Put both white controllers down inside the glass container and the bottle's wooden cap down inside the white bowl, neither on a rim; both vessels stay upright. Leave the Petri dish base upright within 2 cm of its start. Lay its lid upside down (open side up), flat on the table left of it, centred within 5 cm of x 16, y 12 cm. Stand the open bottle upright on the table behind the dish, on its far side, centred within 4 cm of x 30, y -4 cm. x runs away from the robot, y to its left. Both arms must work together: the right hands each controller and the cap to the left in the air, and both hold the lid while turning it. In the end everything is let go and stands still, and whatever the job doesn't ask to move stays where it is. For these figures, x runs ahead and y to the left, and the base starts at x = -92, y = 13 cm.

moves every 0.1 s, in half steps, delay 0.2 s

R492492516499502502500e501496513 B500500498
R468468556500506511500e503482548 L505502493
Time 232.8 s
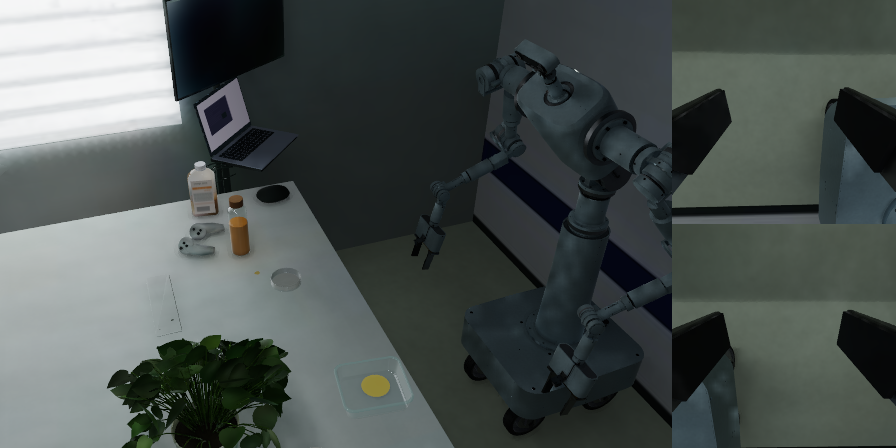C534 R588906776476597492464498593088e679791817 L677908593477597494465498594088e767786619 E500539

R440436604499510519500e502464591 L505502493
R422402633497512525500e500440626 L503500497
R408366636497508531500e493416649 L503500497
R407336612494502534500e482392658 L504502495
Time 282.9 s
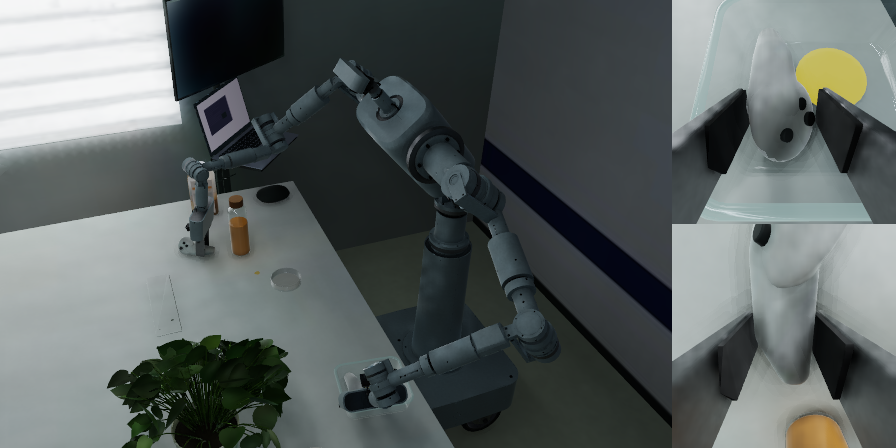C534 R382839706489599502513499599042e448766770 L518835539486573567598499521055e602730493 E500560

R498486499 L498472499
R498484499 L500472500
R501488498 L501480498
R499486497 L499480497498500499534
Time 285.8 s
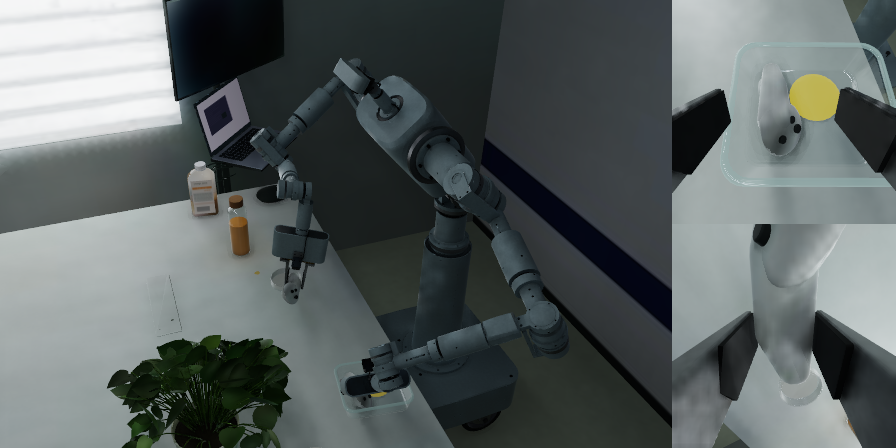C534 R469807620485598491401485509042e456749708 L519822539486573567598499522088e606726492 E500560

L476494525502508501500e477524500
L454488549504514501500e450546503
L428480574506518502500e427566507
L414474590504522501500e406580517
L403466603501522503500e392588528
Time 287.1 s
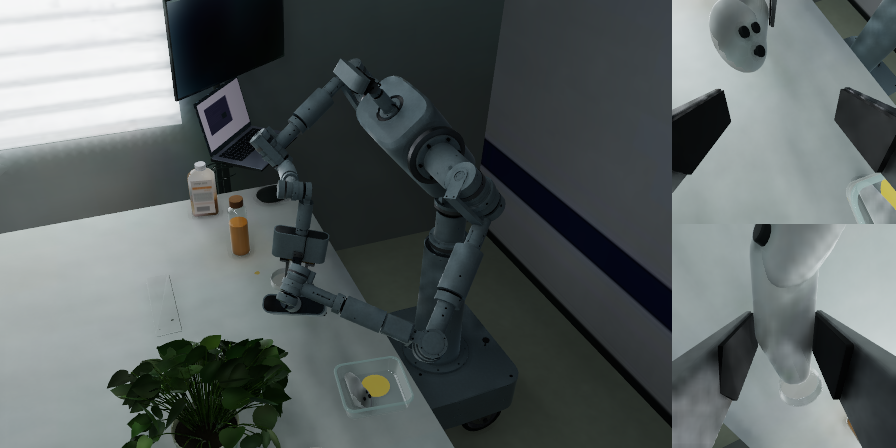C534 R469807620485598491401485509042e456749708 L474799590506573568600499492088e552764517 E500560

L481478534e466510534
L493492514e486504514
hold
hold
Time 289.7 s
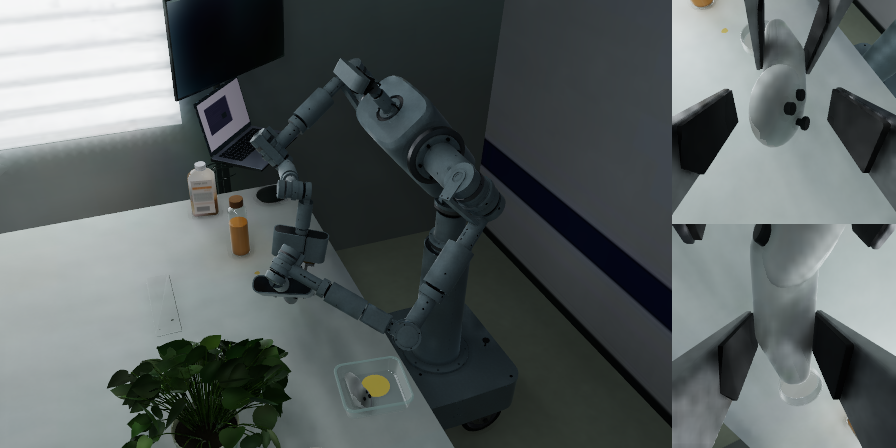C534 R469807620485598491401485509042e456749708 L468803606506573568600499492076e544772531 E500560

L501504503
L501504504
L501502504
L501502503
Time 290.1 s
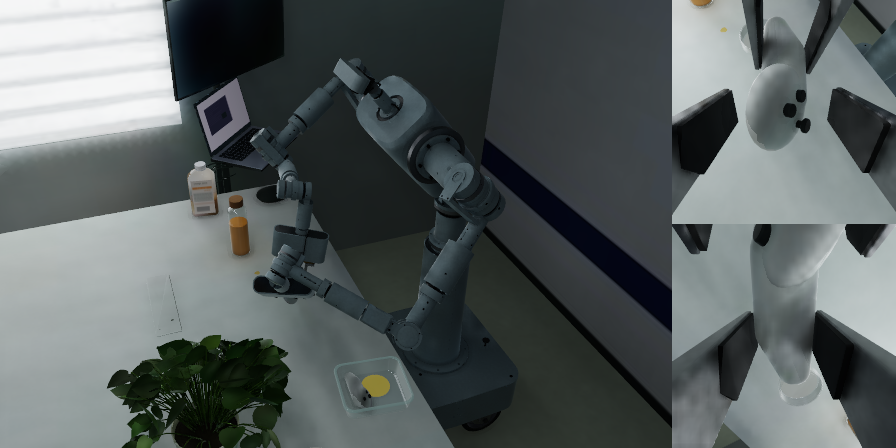C534 R469807620485598491401485509042e456749708 L468804607506573568600499492076e544773531 E500560

L499504502
L501504504
L501502504
L501502504
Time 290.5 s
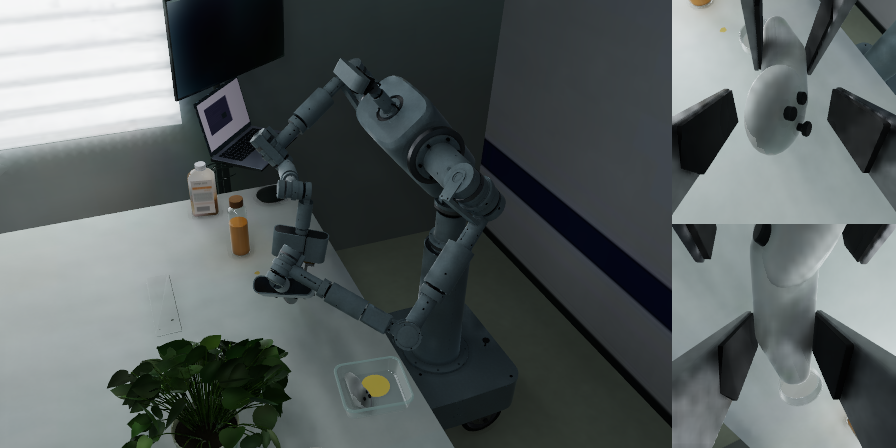C534 R469807620485598491401485509042e456749708 L468805607506573568600499492076e544773531 E500560

L499502502500500500460
L500500500500500500460
L500500500500502500460
L500500500500500500460
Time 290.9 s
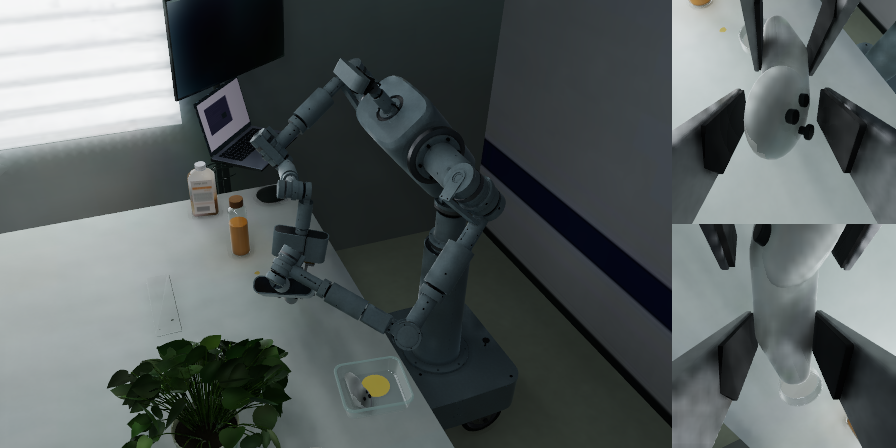C534 R470807620485598491401485508042e456749708 L468805608505574568600500492050e544773532 E500560

L500498500500500500460
L500500500501500498460
hold
hold
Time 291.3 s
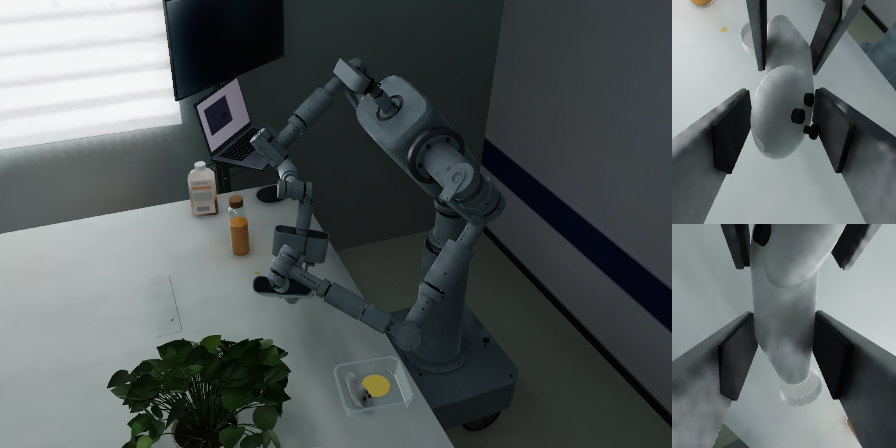C534 R470807620485598491401486508042e456749708 L468805608505573568600500492050e544773532 E500560

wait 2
R500500500500500500540
R500500500500500500540
R502500501500500500537
R502500501500500500516
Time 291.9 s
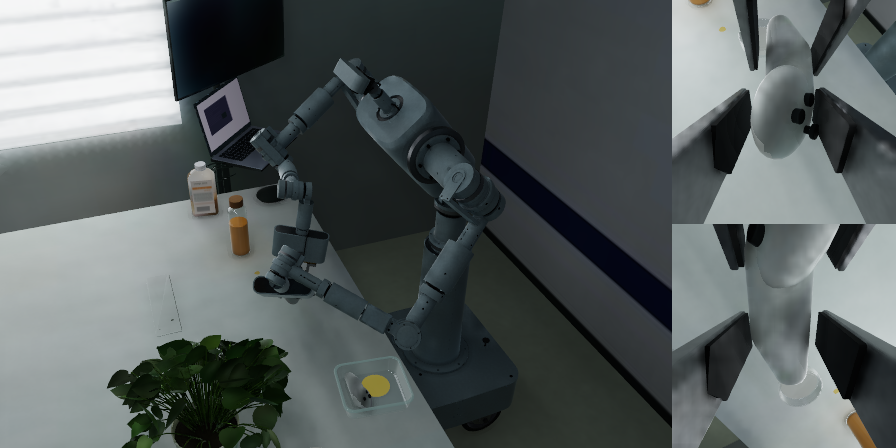C534 R469807620484598491401485508079e456749708 L468805608506573568600499492050e544773532 E500560

hold
hold
hold
hold
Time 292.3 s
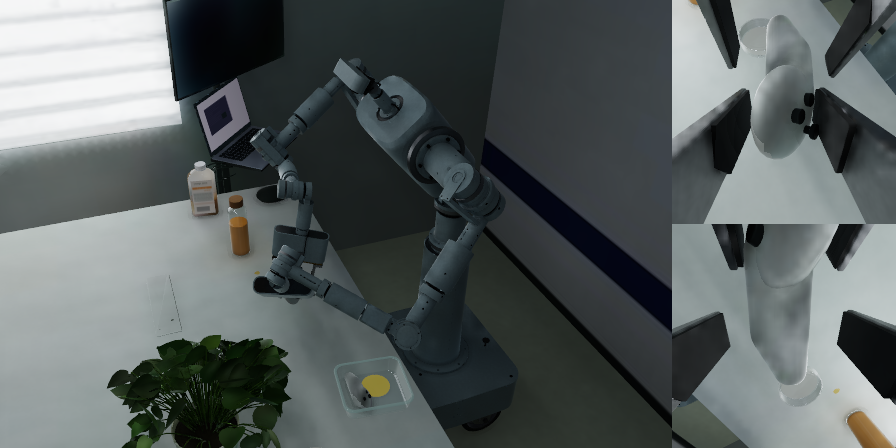C534 R469807620484598491401485509088e456749709 L468805608506573568600499492050e547774530 E500560

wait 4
L508504484503496503490e524506487
L527512444512486509490e584518462
L550520397519476513490e648520439
L566518368516472516490e677504431
L569510372507474515490e667486440
L550504414501484509490e611482463
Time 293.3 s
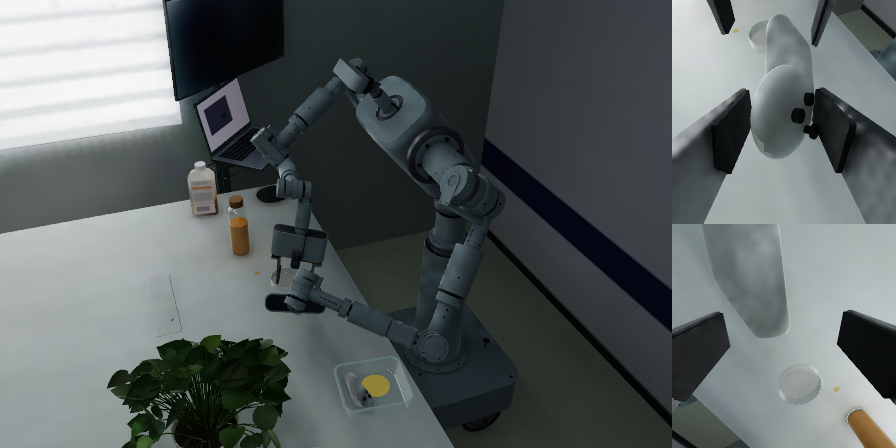C534 R469807621484598491402485509088e456749709 L476808591489565575599510506050e566775523 E500560

L523502466499494502490e543490486
L505502493
L500500500
hold
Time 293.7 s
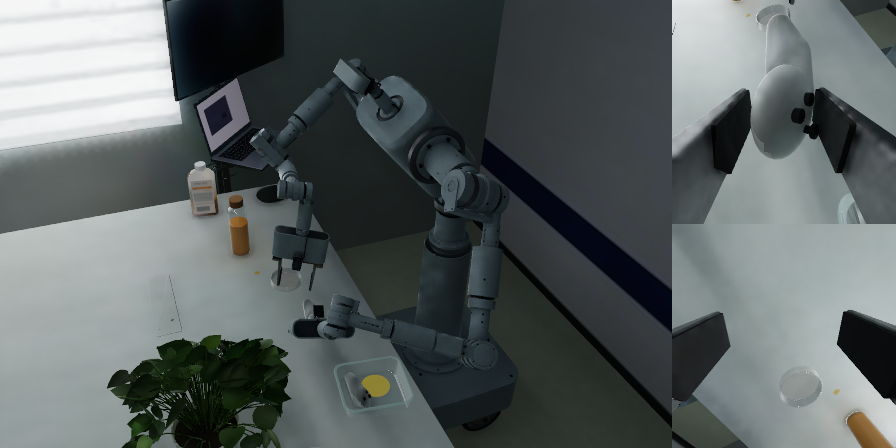C534 R470807620484598491401485508088e456749708 L484809578480564574598514515050e587773516 E500560

hold
L515508488501498498490e517496495
L555528456500496494490e562480482
L605550422500492489490e612454467
L644556397497490486490e645422457
L667550383491490484490e652390454
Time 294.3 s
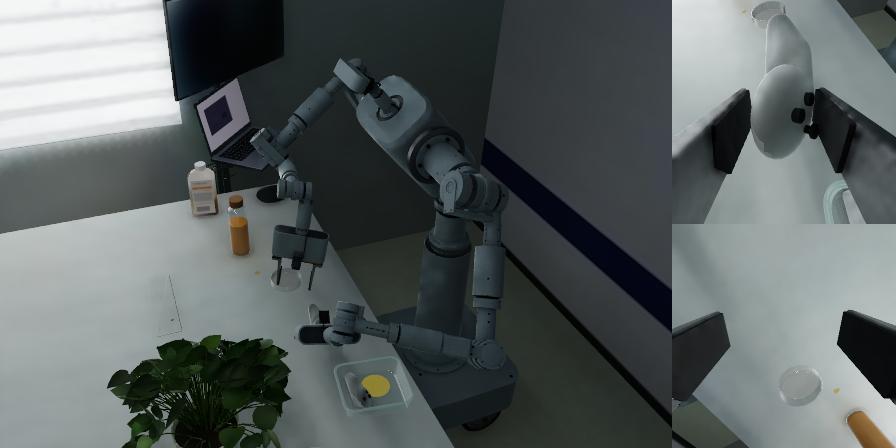C534 R469807621484598491402485509088e456749709 L494814571481564575598511517050e597767512 E500560

L665532389489492483490e634370458
L649514404489496483490e602366464
L615500428489498488490e567384473
L568498458492500493490e535424485
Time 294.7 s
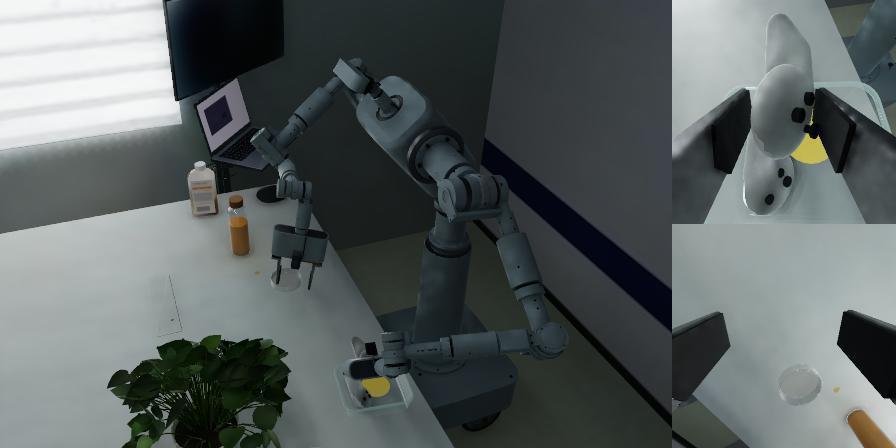C534 R469807621484598491402485509088e456749709 L527820548484570569598501522050e622746505 E500560

L527500484e511470493
L507500498
hold
hold
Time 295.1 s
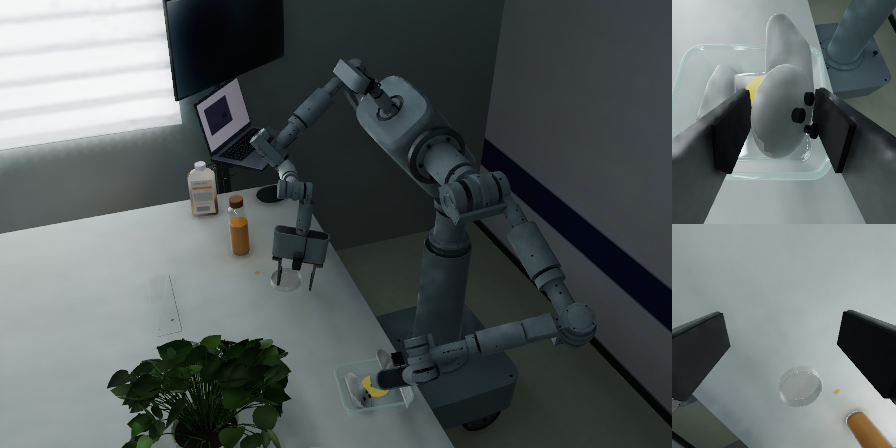C534 R470807620484598491401485508088e456749708 L537820542485573566597499522050e630734502 E500560

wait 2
R499498502499500497500e498504506
R501500509497498486500e494516521
R503500516495494473500e492532540
R495496524490494464500e491546559
R482488532481494459500e491558578
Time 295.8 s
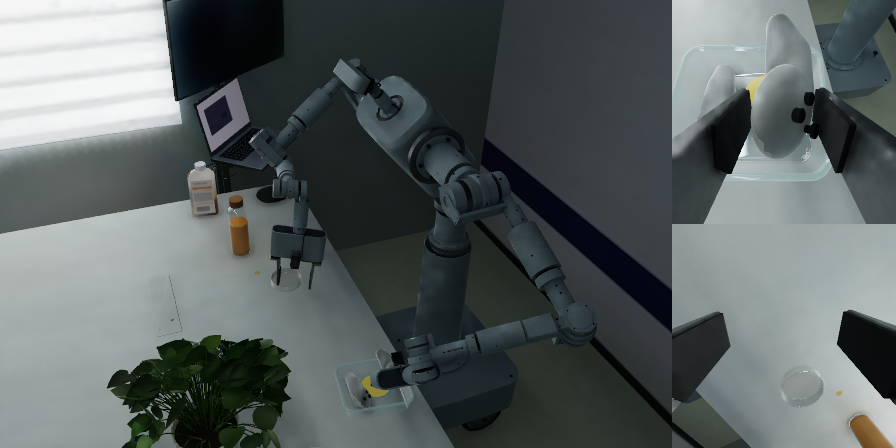C534 R470806622499599487400499505088e455754715 L537820542485573566597499522050e630734502 E500560

R464480540475494457500e492562593
R441474551468496460500e498564604
R418468566460500468500e502562616
R399464582460502477500e506556622
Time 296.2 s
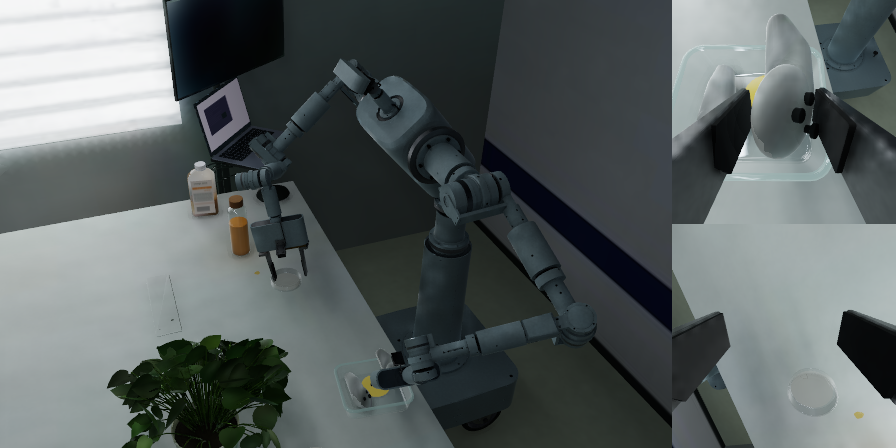C534 R461801631529590467405530496088e454766734 L537820542485573566597499522050e630734502 E500560

R388464597458504487500e513546620
R384462607458506497500e518538620
R390464613464508506500e519528611
R404466610470508512500e518518601
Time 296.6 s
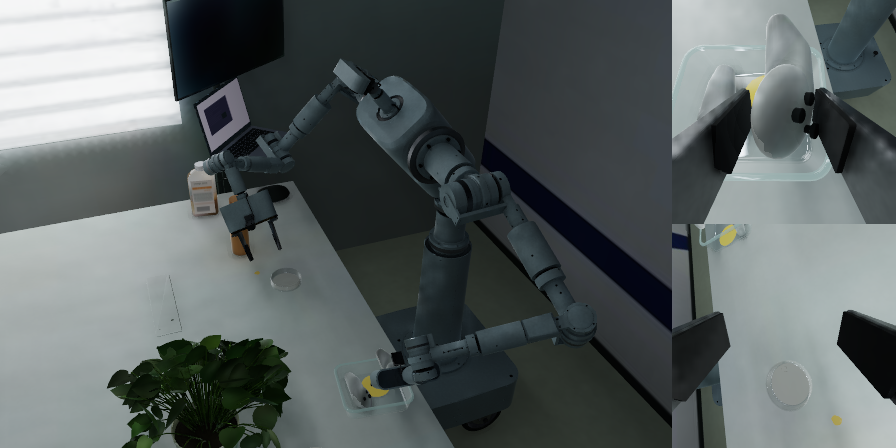C534 R441793648536574443407535486088e456774755 L537820542485573566597499522050e630734502 E500560

R424470598477506515500e516510583
R445476576485504512500e512504560
R468486546493502508500e507500534
R489496519e503500514
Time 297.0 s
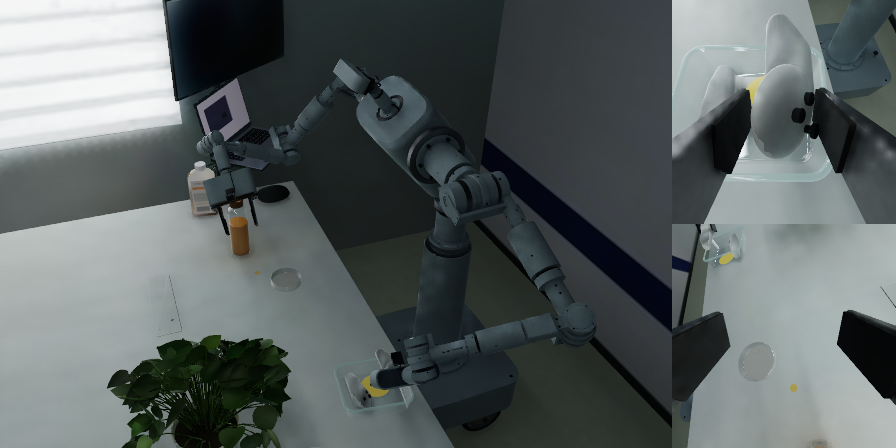C534 R424786669527565429404523485088e459778773 L537820542485573566598499522050e630734502 E500560

R498498506
hold
hold
hold
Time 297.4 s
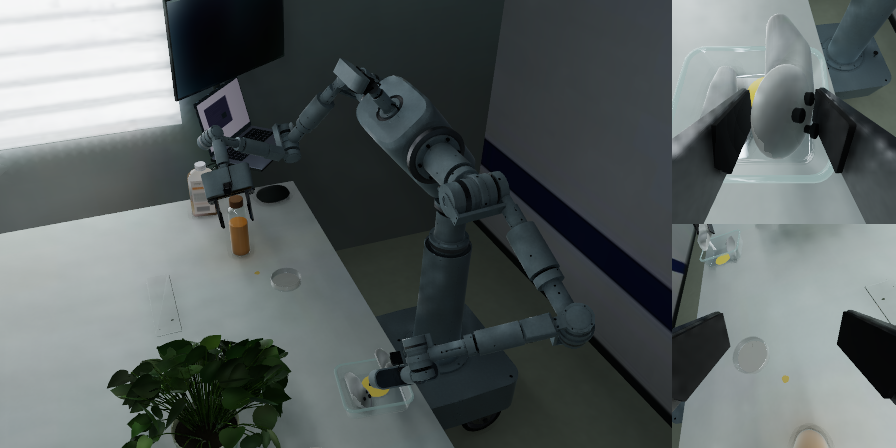C534 R422786672525565428403521485088e461779777 L536820543486573566598499522050e629734502 E500560

R500498506496500499500e507506505
R496494522484500496500e525518513
R492490546472500496500e546532525
R487488572463502497500e565538538
R478488594457508501500e578540548
R475488614457514508500e586538551
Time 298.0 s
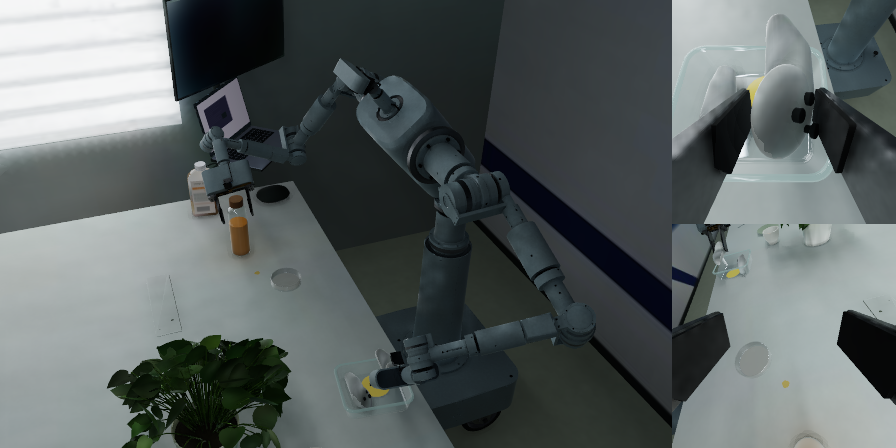C534 R421782682526545415404518479088e471785782 L537820542485573566597499522050e630734502 E500560

R475488625459516513500e586532551
R479490622467518515500e575522547
R486492601476516513500e560514539
R494496564488510509500e536506524
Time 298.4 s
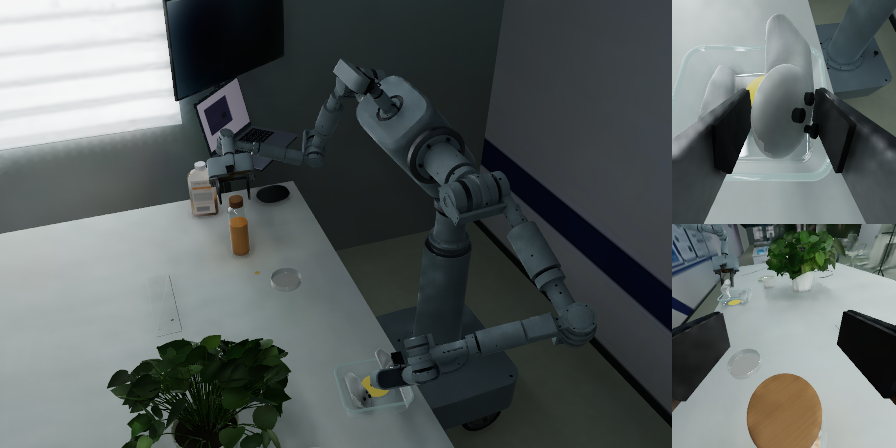C534 R416779705514522403401504486088e484790790 L537820542485573566597499522050e630734502 E500560

R497498525497504503500e514502509
R499498504
hold
hold
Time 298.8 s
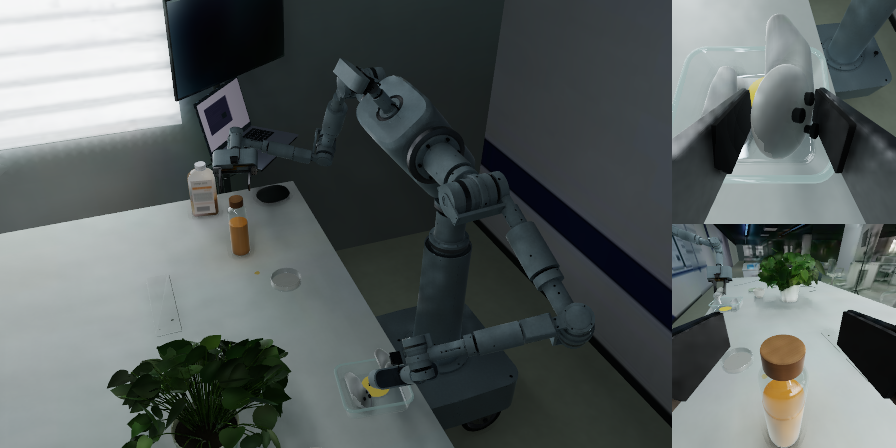C534 R415779714509517402400500491088e491792794 L536820543486573566598499522050e629734502 E500560

hold
R501508492500500500484 L501510498
R502516484500500500484 L503522497
R502518482 L503526497
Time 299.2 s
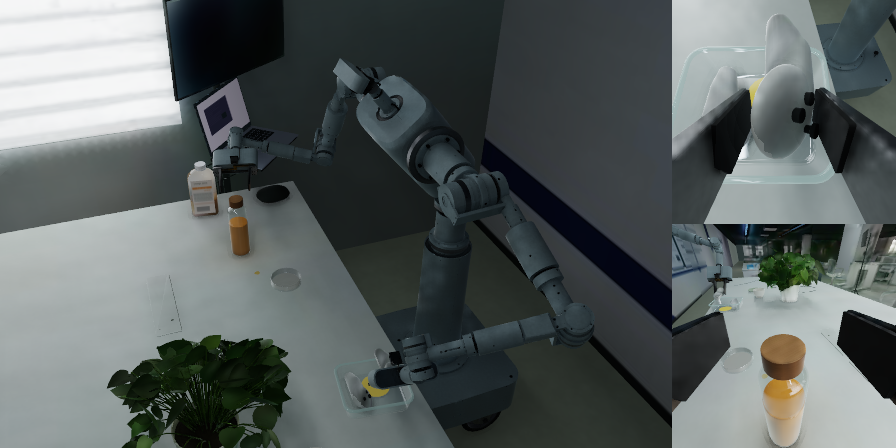C534 R415779714509517402400499491077e491792794 L536820542486574566598500521050e629734502 E500560

R503512486 L503520499
R501512490 L500520500
R501516492 L500524500
R501518492 L500526500
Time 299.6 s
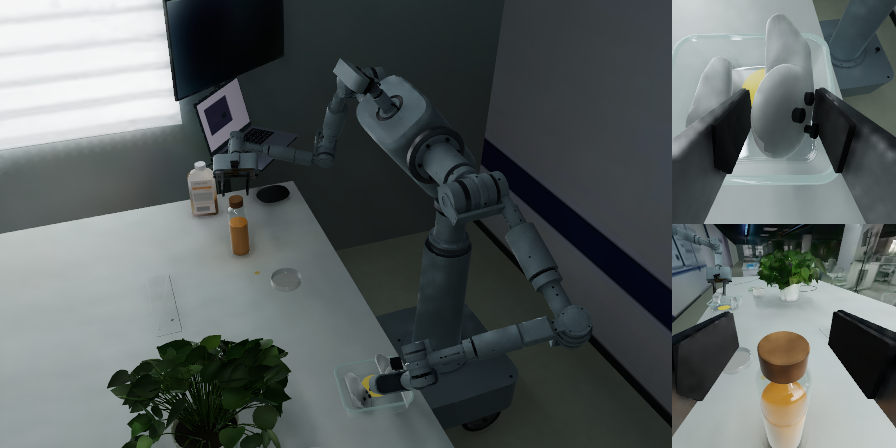C534 R416782711509517402400499491073e492793793 L537825542486574566598499521050e628737503 E500560

R501518490 L500528500
R501518490 L499526502
R499516491 L499526502
R501516492 L500528500
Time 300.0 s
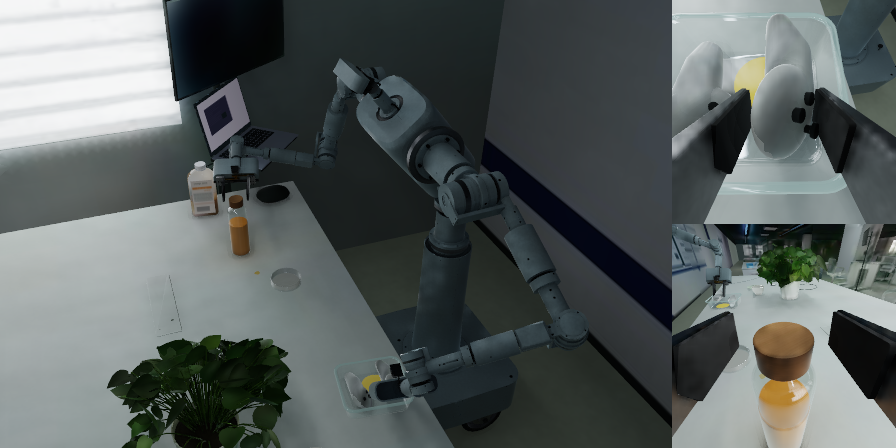C534 R416786709509517402400499491073e493793791 L537831542486574566598499521050e627740504 E500560

R500510494500500500460 L498514499500500500514
R501502498500500500460 L497502501500500500508
R500500500500500500460
R500500500500500500460
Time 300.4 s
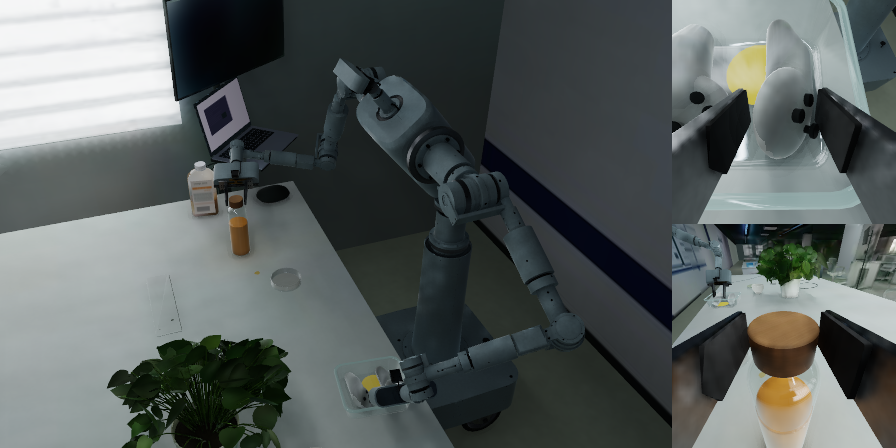C534 R416789707509517402400500491047e493794790 L537835542486574566598499521061e627743505 E500560

R500498500500500500460
R498498499500500500460
hold
R500492500 L501488498
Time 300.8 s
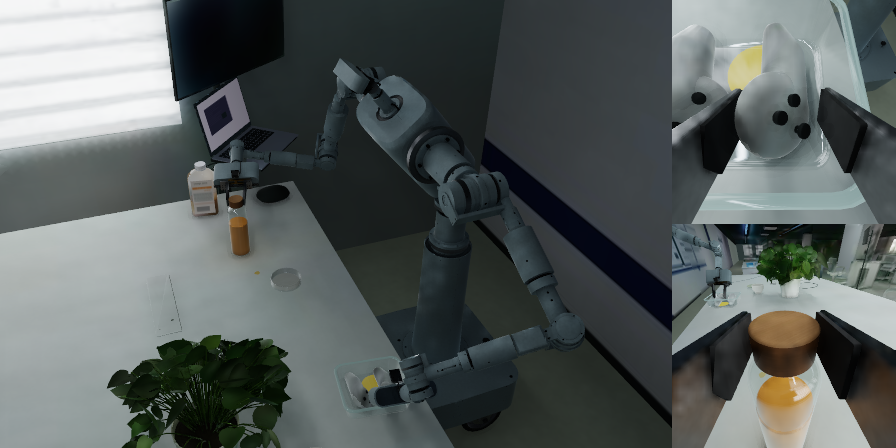C534 R416789707509517402400500491047e493794790 L537835542486574566598499521058e627742504 E500560

R500486500 L501476498
R500484500 L500472500
R500484500 L500472500
R499484502 L500472500
R499488502 L500480500
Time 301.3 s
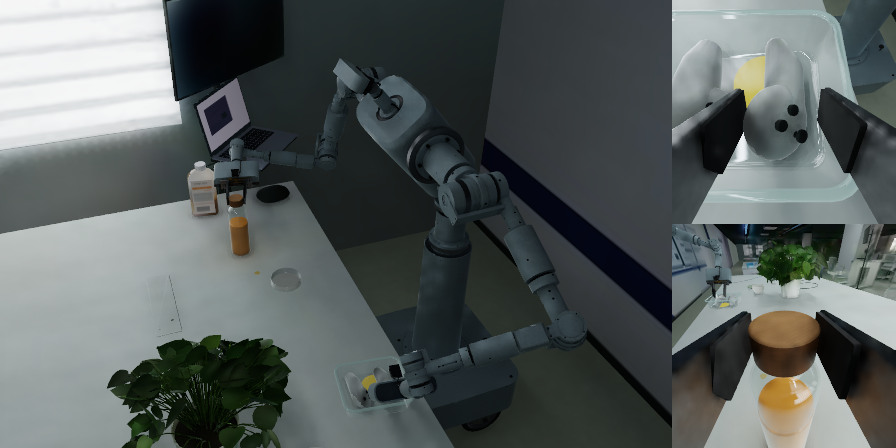C534 R416787707509517402400500491047e493794790 L536830542486573567598499522058e627740504 E500560

R498484499 L500480500500500500530
R498478499 L500474500500500500530
R500478500 L501472498500500500513
R500480500 L501474498
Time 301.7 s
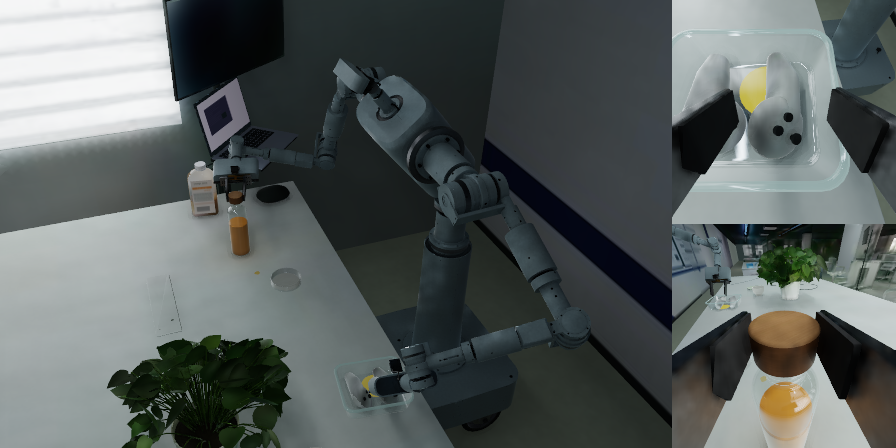C534 R416783707509517402400500491047e492793791 L536825542486573567598499522088e628737503 E500560

R500488500 L500488500
R498496499
hold
hold
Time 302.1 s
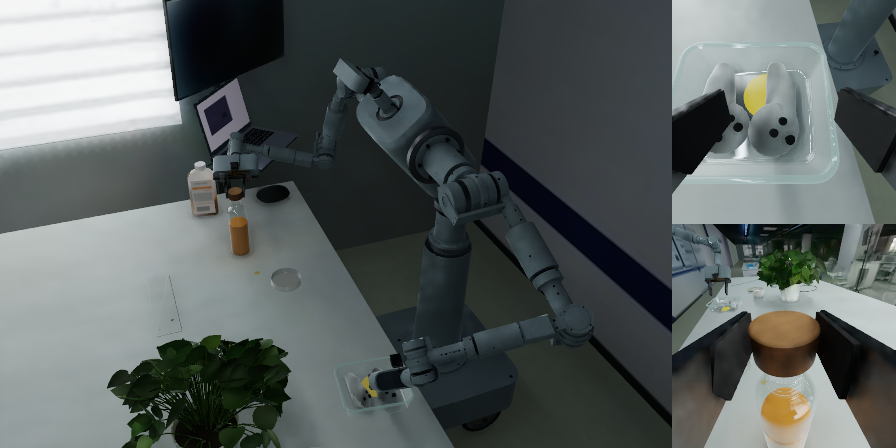C534 R416781707509517402400500491047e492793791 L536822542486573567598499522088e629735502 E500560

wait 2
L497498503e497506501
L486500516503504503500e490518503
L470500532506508506500e478536503
L451498548509510510500e464552506
L435494562510514514500e449564507
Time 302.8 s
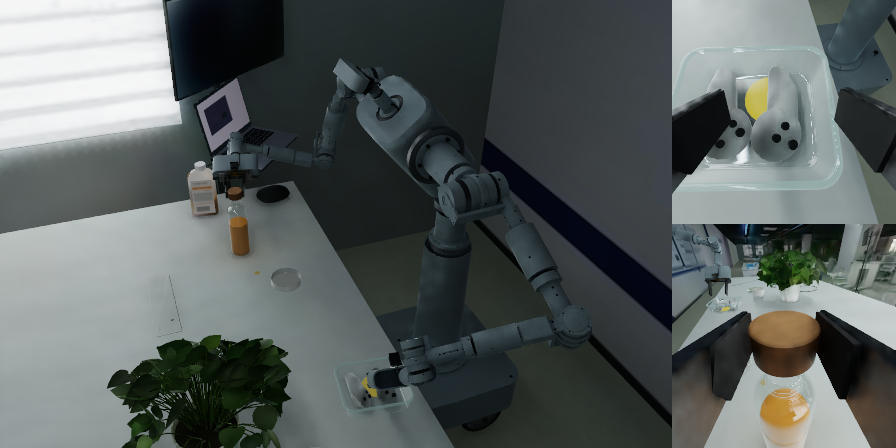C534 R416781707509517402400500491047e491793791 L534821546486571569598501519088e626739503 E500560

L423488577509520516500e431572509
L410480591510526519500e407578511
L398470599510532520500e385574514
L390456609506536524500e360564515
